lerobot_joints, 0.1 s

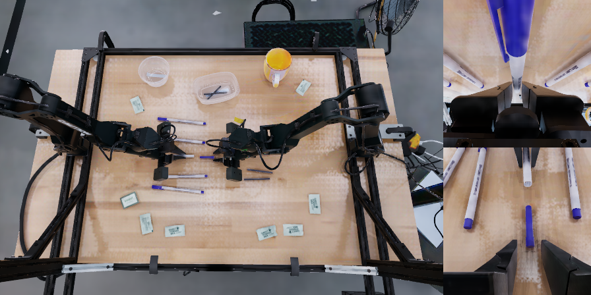R joints 6 114 49 24 3 4, -29 7 17, 0 76 -65, 100 0 0, 20. L joints -7 89 21 26 -6 -5, -30 118 26, 1 -75 -66, 100 1 0, 8. Camera -309 -17 972, 31 1 -95, 1 -100 -1
{"right_j1.pos": 5.7, "right_j2.pos": 113.8, "right_j3.pos": 49.3, "right_j4.pos": 23.7, "right_j5.pos": 3.3, "right_j6.pos": 3.6, "right_grip.pos": 25, "left_j1.pos": -6.9, "left_j2.pos": 89.2, "left_j3.pos": 21.0, "left_j4.pos": 26.4, "left_j5.pos": -5.8, "left_j6.pos": -5.1, "left_grip.pos": 10}

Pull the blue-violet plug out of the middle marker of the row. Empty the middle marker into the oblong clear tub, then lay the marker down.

{"right_j1.pos": 5.6, "right_j2.pos": 112.0, "right_j3.pos": 49.2, "right_j4.pos": 23.9, "right_j5.pos": 3.2, "right_j6.pos": 3.6, "right_grip.pos": 26, "left_j1.pos": -7.1, "left_j2.pos": 85.5, "left_j3.pos": 21.6, "left_j4.pos": 23.7, "left_j5.pos": -6.0, "left_j6.pos": -5.2, "left_grip.pos": 0}
